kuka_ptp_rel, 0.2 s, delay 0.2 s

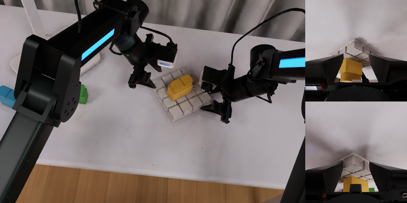R joints -8 132 76 -30 -34 -83, 407 -202 19, 13 56 -82, -97 23 1, 49. L joints -25 161 138 -61 33 80, 458 -57 44, -14 -55 -82, 96 -27 1, 53. Camera 13 9 739, 47 -7 -88, 1 -100 9

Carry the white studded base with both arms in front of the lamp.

R: GRIP(50.0)
L: PTP_REL {A1 0.01, A2 0.18, A3 -0.24, A4 0.41, A5 0.00, A6 0.01}
L: GRIP(53.7)
